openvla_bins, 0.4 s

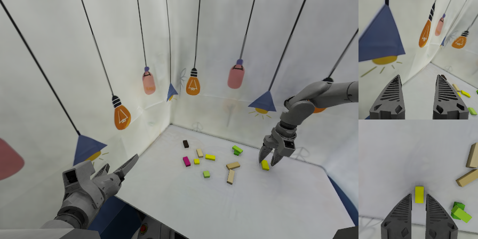R 469 228 668, 1 83 55, -95 -17 28, 49. L -233 171 504, 0 -19 98, 94 -32 -7, 119. Base. Camera 588, -1 -84 -55

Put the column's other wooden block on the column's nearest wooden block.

104 111 114 126 106 116 183 128 128 128 128 128 128 253 128 128 128
